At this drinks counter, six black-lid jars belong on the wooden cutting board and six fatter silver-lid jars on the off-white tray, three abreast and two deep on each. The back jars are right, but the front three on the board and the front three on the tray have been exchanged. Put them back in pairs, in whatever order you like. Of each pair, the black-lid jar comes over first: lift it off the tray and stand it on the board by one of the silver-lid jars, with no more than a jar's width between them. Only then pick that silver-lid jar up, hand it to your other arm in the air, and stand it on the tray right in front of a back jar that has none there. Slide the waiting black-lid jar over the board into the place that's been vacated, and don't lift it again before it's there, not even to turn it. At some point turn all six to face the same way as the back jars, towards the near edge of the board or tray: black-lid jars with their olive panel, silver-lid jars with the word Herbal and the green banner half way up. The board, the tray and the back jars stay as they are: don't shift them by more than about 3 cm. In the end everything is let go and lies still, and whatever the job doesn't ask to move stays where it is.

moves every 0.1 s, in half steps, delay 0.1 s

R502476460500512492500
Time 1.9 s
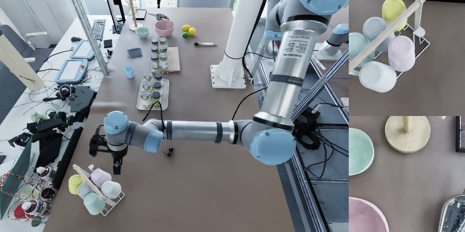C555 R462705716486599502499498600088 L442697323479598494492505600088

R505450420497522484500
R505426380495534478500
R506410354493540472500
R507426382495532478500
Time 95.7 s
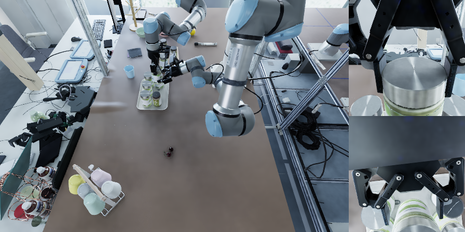C555 R473698477500600500486500401065 L472711478409542501502500600086

L492500498500500500460
L496500500500500500460
L498500500
L500500500500500500460
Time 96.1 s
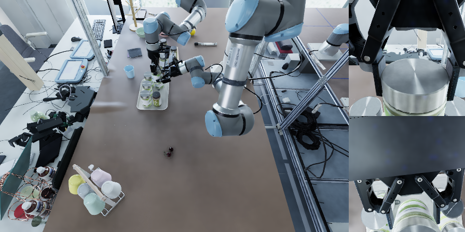C555 R473698477500600500486500401065 L471711478409542501502500600070

L502500498500500500460
R500500500500500500515 L502500498500500500460
R500500500500500500515 L502500498500500500460
R500500500500500500515
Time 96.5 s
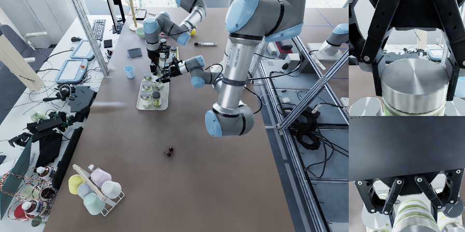C555 R473698477500600500486500401065 L471711478409542501502500600066

R500500500500500500515
R500500500500500500512
hold
hold
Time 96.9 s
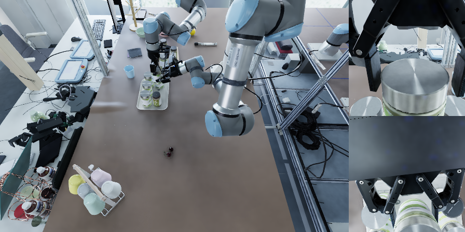C555 R473698477500600500486500401080 L471711477409542501502500600066

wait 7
R502488500 L500504500
R502476500 L500508500
R500466500 L500512500
R500456500 L500516500
R500452498 L500518498
R506454506500516500500 L500524498
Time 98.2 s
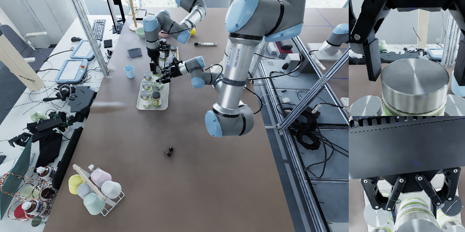C555 R473695477500600500486500401080 L471712477409542501502500600066

R513460513500532500500 L500532498
R513470515500532500500 L500528498
R515476521500542500500 L500530498
R517480527502548500500 L500532498
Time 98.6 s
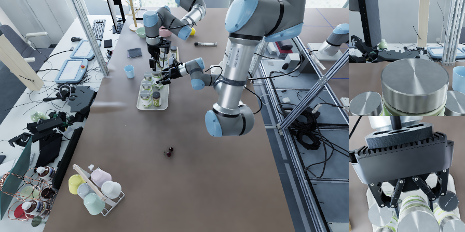C555 R474690478500600500477500403080 L471715477409542501502500600066

R515486523500542500500 L500528498
R517484527500546500460 L500530498
R517482529500550500460 L500534496
R515486525500542500460 L500528498
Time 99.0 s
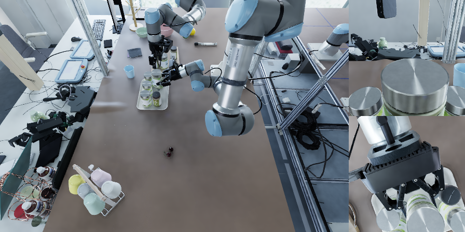C555 R476687481500600500460500408080 L471718477409542501502500600066

R515484527500546500490 L500530498
R517484529500550500470 L500532498
R515486523500542500485 L500528500
R517484525500548500500 L500530500
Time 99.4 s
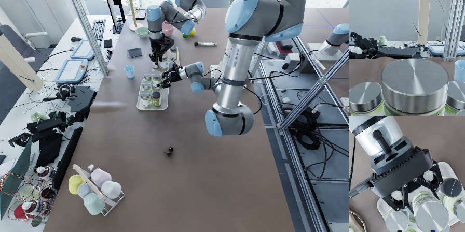C555 R478685484500600500443500418040 L471722477409542501502500600066

R519482527500552498500 L500534500
R515486523500542498500 L500528500
R517484527500548498500 L500532500
R517484529502550500500 L500534500
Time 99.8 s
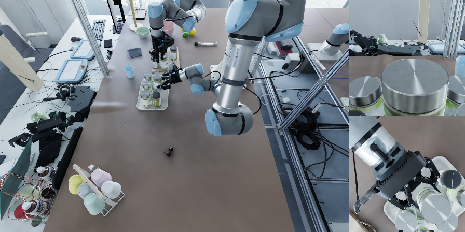C555 R480683486500600500428500430036 L471725477409542501502500600066

R515486523502542500500 L500528500
R517484525502546500500 L500530500
R517482527500550500500 L498532500
R515486523500542500500 L498528500
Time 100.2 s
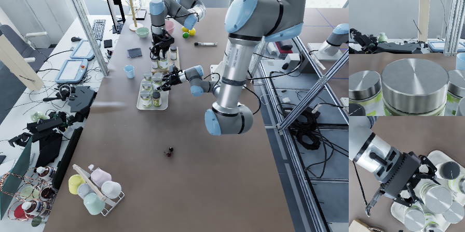C555 R482681489500600500416500445036 L471729477409542501502500600066

R517484527500548500500 L498530500
R519484529500550500500 L500534500
R515486523500542500500 L500528500
R517484527500546500500 L500530500
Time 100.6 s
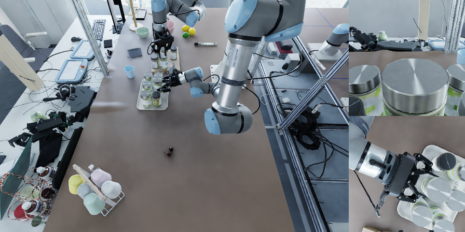C555 R484678492500600500407500463036 L471733477409542501502500600066

R517482527500552500500 L500534500
R515486523500542500500 L500528500
R517484525500548500500 L500530500
R519484527500550500500 L500532500
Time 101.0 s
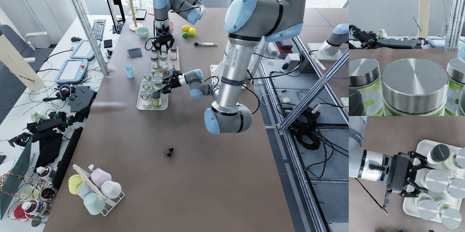C555 R486676495500600500402500481036 L471736477409542501502500600066

R515486523500542500500 L500528500
R517484527500546500500 L500530500
R519482529500550500500 L500534500
R515486523500542498500 L500528500
